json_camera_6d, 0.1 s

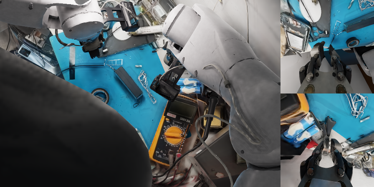R 102 -88 943, 0 16 99, -85 -53 9, 22. L -118 -119 891, -1 16 99, 32 94 -15, 12. Camera 934, 0 -16 -99
{"right": {"position": [0.102, -0.088, 0.943], "rotation": [-0.534, 0.834, -0.138, -0.845, -0.527, 0.086], "gripper": 0.022}, "left": {"position": [-0.118, -0.119, 0.891], "rotation": [0.948, -0.312, 0.057, 0.318, 0.936, -0.153], "gripper": 0.012}}

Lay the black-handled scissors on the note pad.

{"right": {"position": [0.102, -0.088, 0.948], "rotation": [-0.535, 0.834, -0.136, -0.845, -0.528, 0.086], "gripper": 0.022}, "left": {"position": [-0.118, -0.118, 0.891], "rotation": [0.948, -0.314, 0.057, 0.319, 0.935, -0.153], "gripper": 0.012}}
